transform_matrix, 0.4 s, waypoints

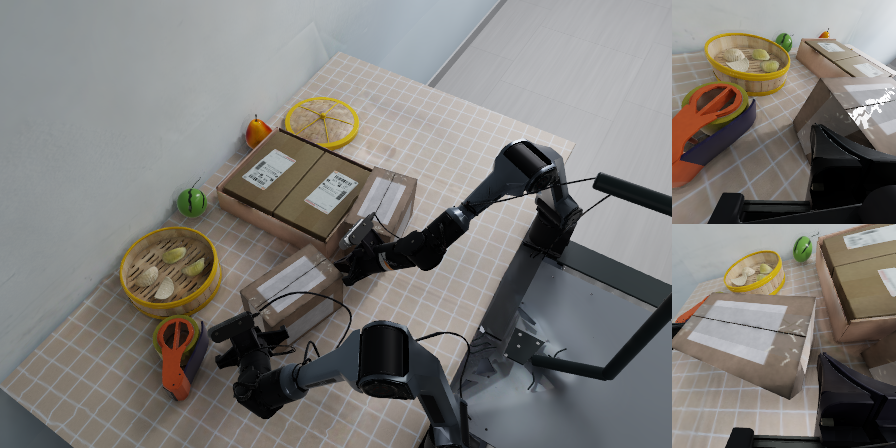R 356 88 96, 75 13 -65, 0 -98 -20, 0. L 432 317 103, 61 -60 -52, -59 -78 21, 0. Camera 1 692 1140, 32 -53 -79, -85 -52 0
right matrix: 0.663 0.002 0.749 0.356 -0.145 -0.981 0.132 0.088 0.734 -0.196 -0.650 0.096; gripper: 0.000
left matrix: 0.534 -0.590 0.606 0.432 -0.181 -0.780 -0.599 0.317 0.826 0.210 -0.523 0.103; gripper: 0.000

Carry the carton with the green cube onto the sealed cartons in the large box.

right matrix: 0.663 0.002 0.749 0.356 -0.147 -0.980 0.133 0.088 0.734 -0.198 -0.649 0.096
left matrix: 0.544 -0.575 0.611 0.433 -0.180 -0.791 -0.584 0.320 0.820 0.207 -0.534 0.094
